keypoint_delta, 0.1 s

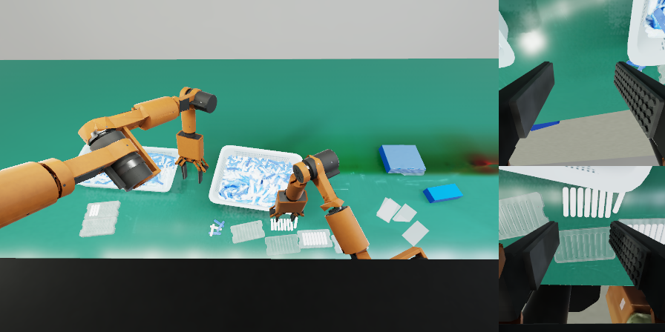R 121 806 291, 0 100 2, 100 0 3, 46. L -218 787 443, -10 94 -33, 96 0 -29, 54. Base. Camera 942, 0 85 53, 100 0 0

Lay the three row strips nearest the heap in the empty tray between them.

R499504497505500501496500501 L500500500495500502504500499 B500500500
